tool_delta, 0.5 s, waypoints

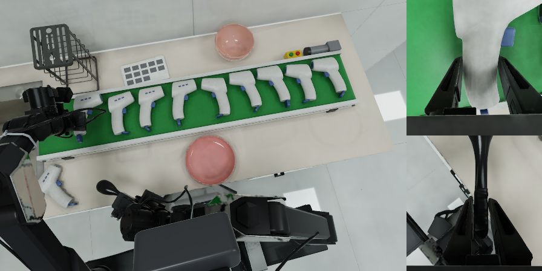R -194 743 -9, -60 73 31, 45 0 89, 15. L -398 759 248, 1 92 39, 100 0 -2, 39. Camera 855, 0 97 25, 100 0 0

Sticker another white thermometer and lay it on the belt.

R500500500500500500485 L496494531500502502521
